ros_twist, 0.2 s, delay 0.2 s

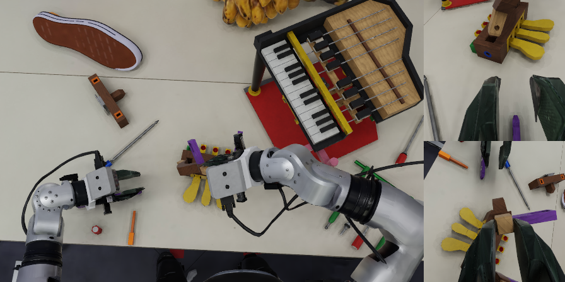R 274 40 197, 13 73 -68, 89 22 40, 15. L 277 185 86, 27 -86 -43, -96 -25 -10, 26. Camera 87 38 933, 31 0 -95, -2 -100 0

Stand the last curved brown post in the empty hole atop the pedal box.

right_twist: {linear: {x: 0.060, y: 0.045, z: 0.016}, angular: {x: -0.04, y: 0.47, z: -0.50}}
right_gripper: {position: 0.000}
left_twist: {linear: {x: 0.005, y: 0.006, z: -0.009}, angular: {x: -0.02, y: 0.04, z: 0.06}}
left_gripper: {position: 0.025}
